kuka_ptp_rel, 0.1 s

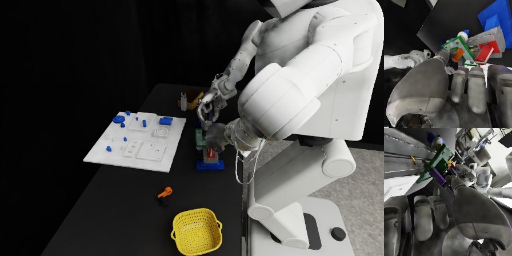R joints 69 -52 -18 99 -77 -26 11, 334 2 135, -17 81 -55, -98 -22 -1, 33, tips -47 -75 198, -45 -116 199, -24 -78 97, -5 -82 91, 16 -87 80. L joints 87 -55 -47 119 -79 -45 -23, 281 108 125, -2 -56 -83, 98 15 -12, 14, tips -42 83 193, -42 105 194, -25 77 99, -5 79 94, 14 83 84. Camera 247 833 733, 15 -78 -61, -98 -19 0

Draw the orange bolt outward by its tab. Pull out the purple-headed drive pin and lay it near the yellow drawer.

R: PTP_REL {A1 -0.96, A2 0.94, A3 0.22, A4 -0.76, A5 0.43, A6 -1.16, A7 0.17}
R: GRIP(29.8)
L: PTP_REL {A1 -1.57, A2 -0.89, A3 1.96, A4 0.00, A5 -1.09, A6 1.18, A7 -0.30}
L: GRIP(0.0)
